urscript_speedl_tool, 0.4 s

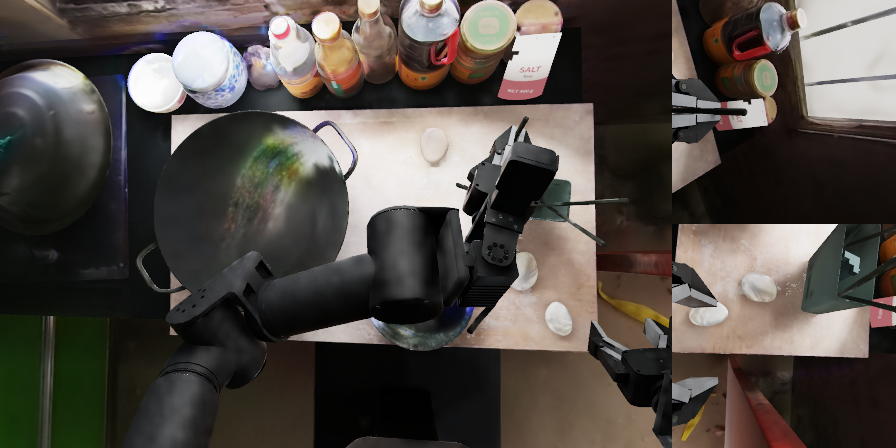R 321 729 -121, -4 88 47, 100 0 8, 68. L 151 630 142, 29 50 81, 95 -2 -32, 6. Camera 871, -14 99 5, 99 14 0

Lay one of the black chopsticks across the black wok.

speedl(in_tool([0.000, 0.000, 0.000, 0.00, 0.00, 0.00]), a=5) # right
rq_move(92) # right
speedl(in_tool([0.228, -0.023, -0.043, -0.28, -0.02, 0.03]), a=5) # left
rq_move(255) # left
